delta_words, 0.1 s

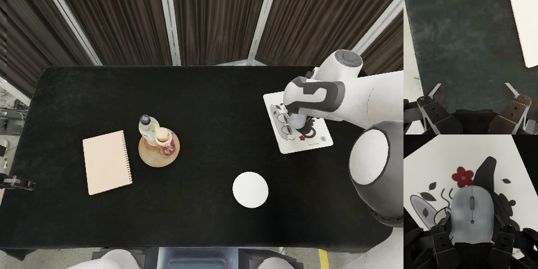R 371 812 402, 0 100 0, 94 0 -34, 59. L -550 704 117, 0 100 0, 100 0 -4, 84. Camera 854, 0 93 37, 100 0 0

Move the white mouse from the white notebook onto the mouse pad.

R right 4 down 3 away 3 tipaway 0 close 40 L open 1
